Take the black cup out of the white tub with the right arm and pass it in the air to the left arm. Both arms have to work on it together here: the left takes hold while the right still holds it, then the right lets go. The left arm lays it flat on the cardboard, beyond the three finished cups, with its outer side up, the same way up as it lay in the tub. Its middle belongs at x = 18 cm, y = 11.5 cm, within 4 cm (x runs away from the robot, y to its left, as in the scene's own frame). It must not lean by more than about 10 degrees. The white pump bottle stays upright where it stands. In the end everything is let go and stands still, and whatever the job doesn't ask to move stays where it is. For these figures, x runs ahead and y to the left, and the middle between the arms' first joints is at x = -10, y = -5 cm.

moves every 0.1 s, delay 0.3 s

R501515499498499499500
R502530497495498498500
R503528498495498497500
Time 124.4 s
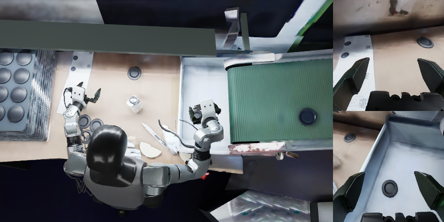C574 R535805345477561576597504526082e530799280 L417830375535533588593496464082e409820290

R504528498495498496500
R504533498494498496500
R503534497494498496500e498504490
R503534497494497495500e499502492
R500534497494496497500
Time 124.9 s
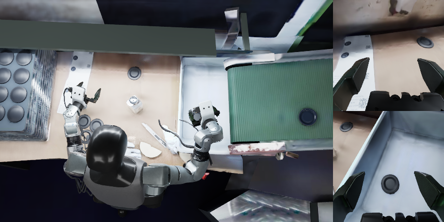C574 R536819343477568570596504528082e528802278 L417830375535533588593496464082e409820290

R500532498494496497500
R501521499496497498500
R501518499498498498500
R501517498499500498500
R501516498499500498500
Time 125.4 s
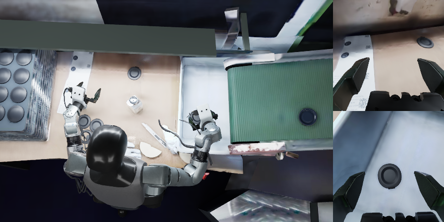C574 R536832342476574563595503532082e527804275 L417830375535533588593496464082e409820290

R502512499
R502510500499499498500
R501510499
R501509499
R501508500
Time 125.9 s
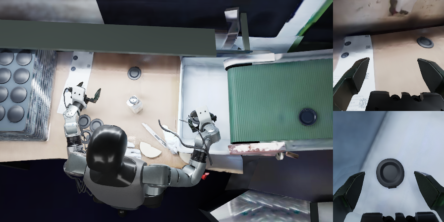C574 R536839341477576561595502533082e525805275 L417830375535533588593496464082e409820290

R501508500499500499500
R501506500
R501502500
hold
R500499502
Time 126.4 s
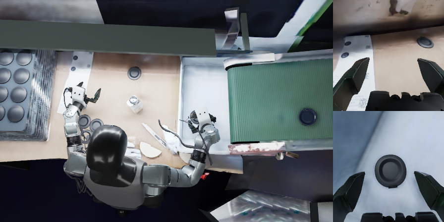C574 R536842340477577560595503533082e525806274 L417830375535533588593496464082e409820290

R500499502
R500498502
R500498502
R500498502
R500498502
R500498502
R500498502
R500498502
R500498501
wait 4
R501506501
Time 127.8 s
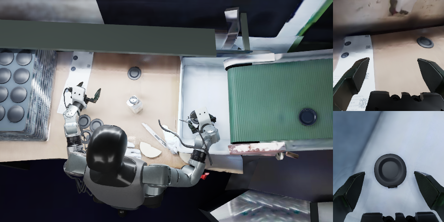C574 R536842341478577560594502533082e524806275 L417830375535533588593496464082e409820290

R502512502
R502514502
R500512501
R500508500
R499505500
R499503500500499500494
R499502500500499500494
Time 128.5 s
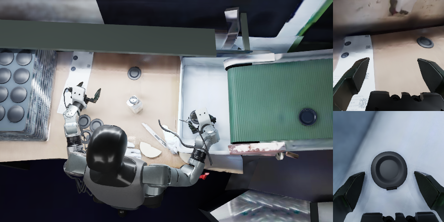C574 R537846341478577560594502533082e524807275 L417830375535533588593496464082e409820290

R499502500500500500488
R499502499499500500488
R499502499499500500488
R499502499499500501488
R499502499499500501488
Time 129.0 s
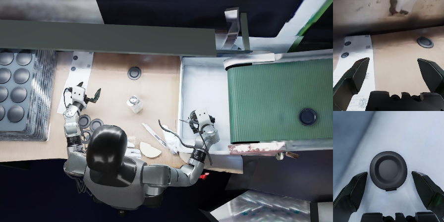C574 R537847342479577561594500533068e524807275 L417830375535533588593496464082e409820290

R499502499499500501488
R499502499499500501494
R499502499499500501494
R499491499499500500494
R499480500499500500504
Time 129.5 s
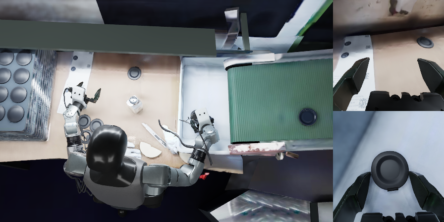C574 R537847342478577561594500533062e524807275 L417830375535533588593496464082e409820290

R498461503
R499450505
R495446508504496501500
R491449509506492501500
R485454510508488501500
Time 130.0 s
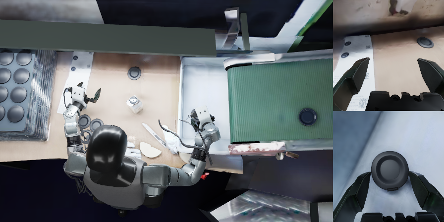C574 R537836343479578559594500534063e526804276 L417830375535533588593496464082e409820290

R482456511510486499500
R486473507507490500500
R494487503504495500500
R499495501
R501496501
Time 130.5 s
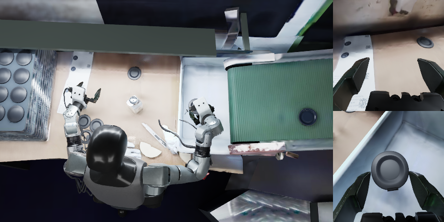C574 R532817347470571563588495548063e531798279 L417830375535533588593496464082e409820290

R501497501
R501497501
R501497501
R501497501
R501497501
R501497500
R501498500
hold
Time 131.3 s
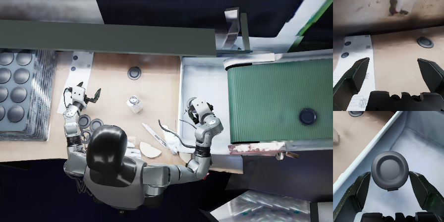C574 R531816347468571563587495549063e531798280 L417830375535533588593496464082e409820290

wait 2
R493493502502497500500 L501490496501505502500
R486487504504493499500 L503481492502510505500
R476482505506488498500 L506472487504515508500
R470483505507486498500 L510469484504518508500
R465485504508484498500e503496501 L514470483505520509500
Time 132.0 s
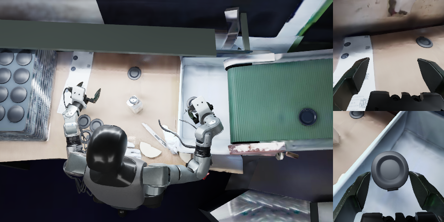C574 R528813348466568564585492553063e531797280 L417826373540533586590501457082e406818290

R464488504508484498500e502496501 L516473483505520509500
R462491502507483498500 L518477483505520509500
R461494502506483498500 L519479483504520509500
R461495501506483498500 L521481484504520509500
R461497501506484497500 L522482484505520509500
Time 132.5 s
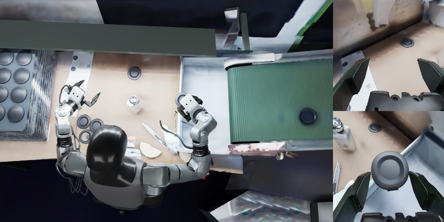C574 R514806349453562562569482570063e532796282 L423814367559534573573516433082e398814291

R461498500506484497500 L524484485505520509500
R460499500506484496500 L524486485505520510500
R460500500506484496500 L525488485505520510500
R460501499506484495500e497498512 L526490485505520509500
R459502499506484494500e496497513 L527492485505519509500
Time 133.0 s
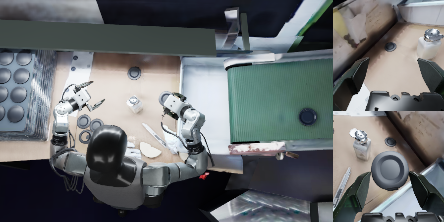C574 R499804350442559556551473582063e530797285 L432808360573539556548529417082e393810294

R457503498505484494500 L527493486505519510500
R457504498504485495500 L527495486505518510500
R463505498504487495500 L524497489504516509500
R470505498503490495500 L519499491503512507500
R475504499503493496500 L514500494503509506500
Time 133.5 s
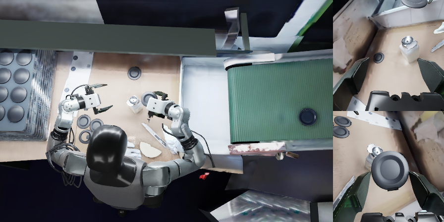C574 R479804349434560545526461589063e528796292 L446804353582547533514540410082e392805300

R479503499502495497500 L511500496503507505500
R483503500502496498500 L509499497503505504500
R487502500502497498500 L507498499502504503500
R489502501502498498500 L505498500502503503500
R490501501501498499500 L503498501502502502500
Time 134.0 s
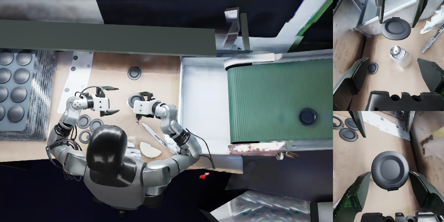C574 R470805348432562540514457589063e525796297 L453804349583552523497544410082e393803305

R490501501501498499500 L502499501501501502500
R490500501501498499500 L503498502502501502500
R491501502 L504498502502501502500
R494500502 L501498502
R497501502 L499498503
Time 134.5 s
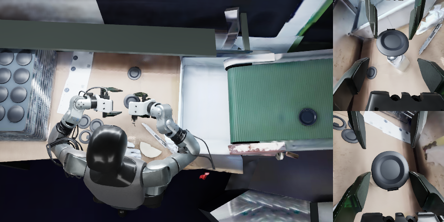C574 R466805348432563538509455589063e523796299 L456804348582554519491544411082e393802307

R499500502 L498497504
R499499502 L498497504
R498499502 L498497504
R498499502 L498497504
R499499502 L498497504
R499499502 L498497504
R499499502 L498497504
R499499502 L498497503
R499499502 L499499502
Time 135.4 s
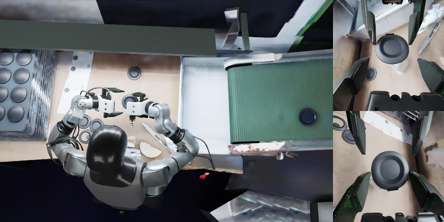C574 R465806348432563538508455589063e522795300 L457805347582555518490545411082e394802308

R499499502 L499499502
R499499502
R499499502
hold
hold
hold
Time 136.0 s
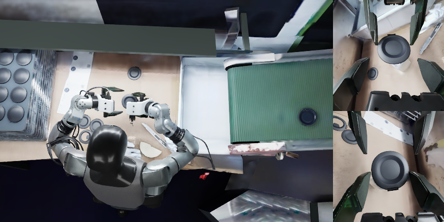C574 R465805348432563539509455589063e522796300 L457804348582554519490546412082e394802308

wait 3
L504502500
L507504500
L510505500
L509504499
L509503499
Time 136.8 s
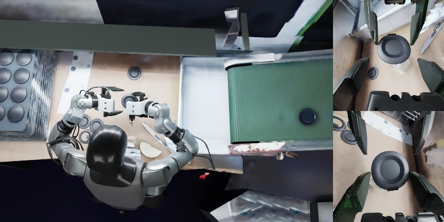C574 R464805348432563539509455589063e522796301 L457804349582554520491546411082e394802309

L509503499
L510502498
L507501498
L505500498
L503500498
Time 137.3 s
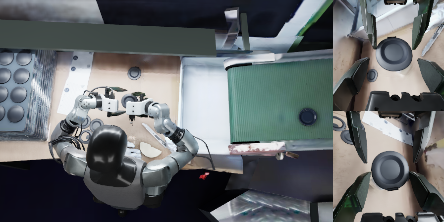C574 R464805348432562539509455589063e522796301 L461806349581555520491545411082e396802310

L503500498
L502500498
L502500498
L502500499
L502500498
L502500498
L502500498
L502500498
L502500499
L502500499
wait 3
L501500500500501500494
L500500500500501500494
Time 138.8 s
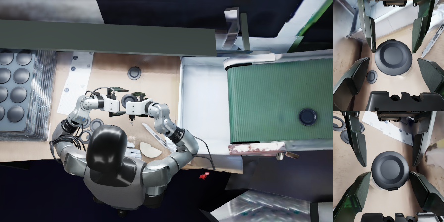C574 R464805348432562539509455589063e522796301 L461806348581555520491545411082e397803310

L500500500500501500488
L500500500499500500488
L500500500499500500488
L500501500499500500488
L500501499499501500488
L500501499499501500488
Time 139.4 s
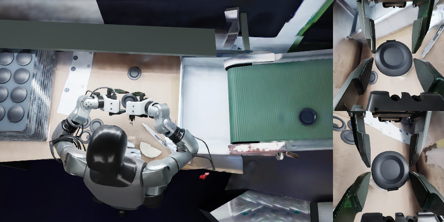C574 R464805348432563539509455589063e522796301 L462805349582554520491546412064e397803310

L500501499499500500494
L500501499499500500494
L500501499499500500494
L500501499499500500504
hold
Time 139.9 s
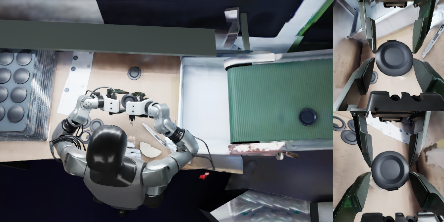C574 R464805348432563539509455589063e522796301 L462805349582554519491546412063e397803310

hold
R500500500501499500519
R500500500501499500519
R500500500500499500513
hold
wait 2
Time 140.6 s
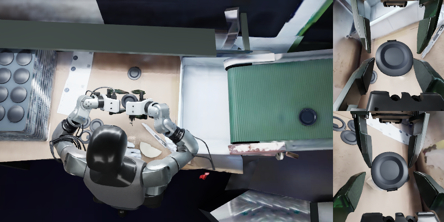C574 R464805348432562539508454588080e522796301 L462806349581555519491545411063e397803310

hold
R507498497 L485501500499499500500
R514496495 L470501500498497499500
R512497496 L474499501
R515495494 L473498503498493497500
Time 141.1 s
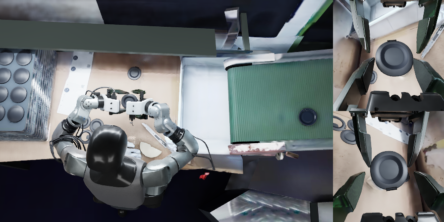C574 R466805348432563539509454589081e523795299 L459807348581555519491544410063e395803308

R523492492 L467502503495488496500
R522493492 L469503503494488497500
R522490491 L470503503495487496500
R527490490 L467507503493485495500
R528490491 L463514503490482494500
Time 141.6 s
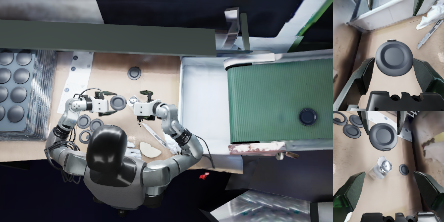C574 R475803346433563539509455589081e528794294 L446809348581554525505537407063e390804299

R524491493 L465515504491481494500
R513494496 L468520505490481494500
R506498498e507491493 L469524505490480494500
Re507490495 L473529505490480494500
R500502498 L475533504490481495500
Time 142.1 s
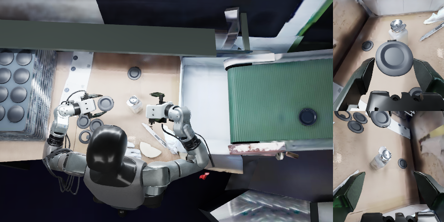C574 R485799343432562539509454588081e532792289 L433816348577552536529523407063e389807289

R498503498 L479537504490482496500
R500503499 L482539504490482497500
R500503499 L487531503493487498500
R500503499 L492529502495493499500
R500503499 L495527501497496500500
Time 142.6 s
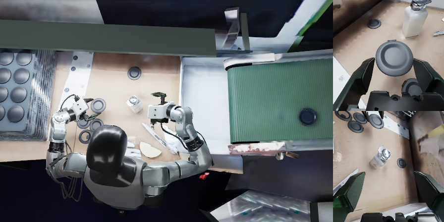C574 R485798343432562539508453588081e533790287 L424830350570551549556504417063e392811282

R501503499 L497527500498497501500
R501502499e503495497 L498522501
R501502499e504494497 L498519500499499501500
R500503498 L499515500
R499503499 L500511500499499500500
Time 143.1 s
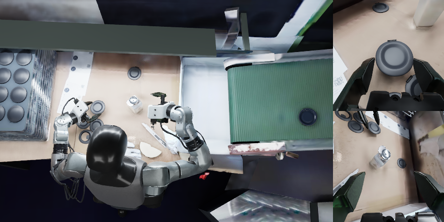C574 R485798343432562539508453588081e533790287 L422841351567553553562500422063e395814280

R500503499 L500510500
R500503499 L500510500
R500502499 L500510500
R500502499 L500508499
R500502499 L500507499
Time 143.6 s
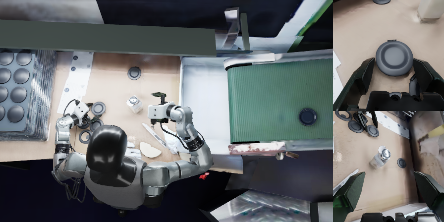C574 R485799343432562539508453588081e534789287 L422846351566553553563498422063e397815280

R500502499 L500504499
R501502499 L500503500
R501502499 L500502499
L500502499
L500502499
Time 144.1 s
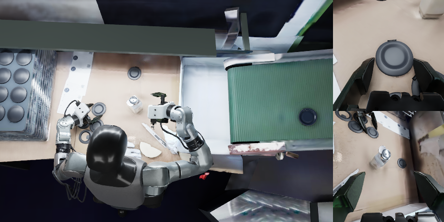C574 R485799343432562539508454588081e534789287 L422848351566553553563499422063e397815281

L500502499
L500502499
L500502499
L500502499
L500502499
L500502499
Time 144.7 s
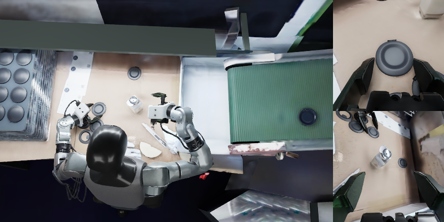C574 R485799343432562538509455589081e534789287 L422848351566553553563499422063e397815281

L500502499
hold
L499501499499500501519
L499501499499500501519
L500501498499500500513
L501502497
L501502497
L501502497
L501501497
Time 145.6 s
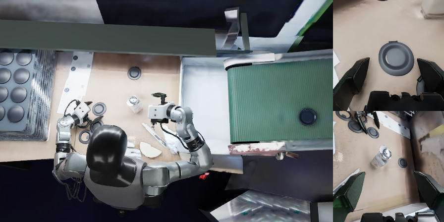C574 R485799343432562538509455589081e534789287 L421848352565553554564500423081e397815280

L500492496
L499483495
L495466494
L493450495
L492447493
L492449492
L494467495
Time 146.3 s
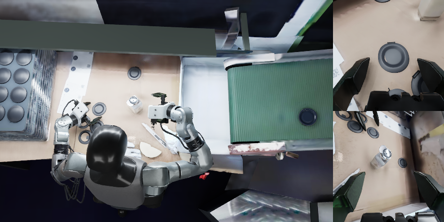C574 R485799343432562539509454589081e534789287 L419837349565555553564499423081e394813279

L498483497
L500493499
L500495500
L500496500
L500496500
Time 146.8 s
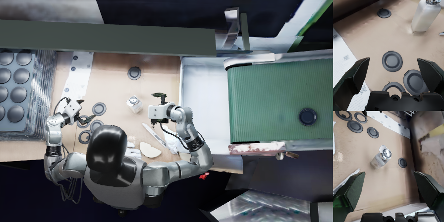C574 R485799343432562539509454589081e534789287 L417828348565554553564499423081e391810279

L500496500
L500496500
L500496500
L500496500
L500497500
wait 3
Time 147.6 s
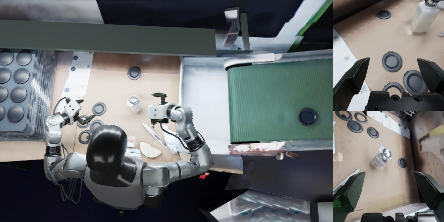C574 R485799343432562539509454589081e534789287 L417827348565554553564499423081e390810279

hold
hold
hold
hold
hold
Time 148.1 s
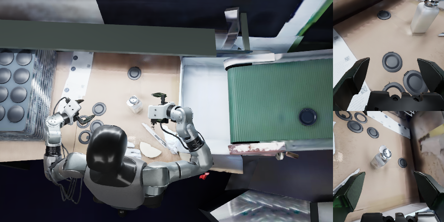C574 R485799343432562539509454589081e534789287 L417827348565554553564499423081e390810279

hold
hold
hold
hold
hold
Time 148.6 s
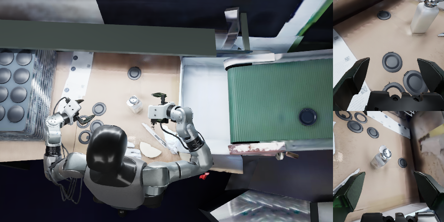C574 R485799343432562539509454589081e534789287 L417827348566554553564499423081e390810279

done
